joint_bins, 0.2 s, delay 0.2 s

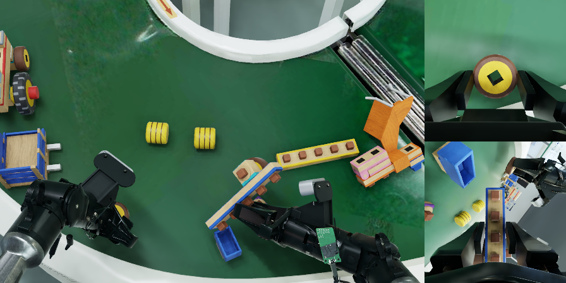R joints 25 103 -50 -67 -49 99, 321 32 122, 30 91 -30, -45 41 80, 31. L joints -5 82 -49 -8 49 27, 282 255 60, 25 -13 -96, -46 -89 0, 51. Camera 10 22 1019, 42 9 -90, 20 -98 0

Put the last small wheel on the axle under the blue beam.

127 127 128 127 128 129 0 125 127 118 104 128 164 37
